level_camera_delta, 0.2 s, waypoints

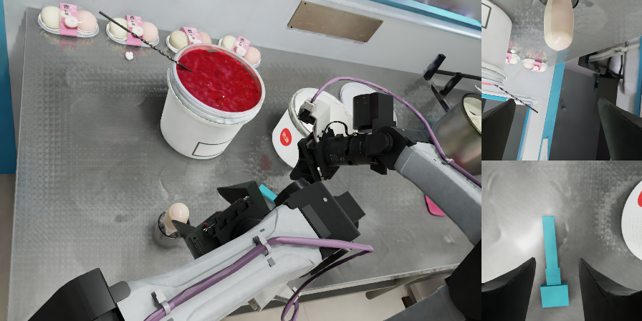R 378 582 489, -44 81 38, 60 -5 80, 44. L 143 494 286, -27 84 47, -69 17 -70, 86. Camera 704, 31 74 60, 92 -38 0

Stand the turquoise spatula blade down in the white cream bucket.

R508517496491499483510 L500500500500500500501
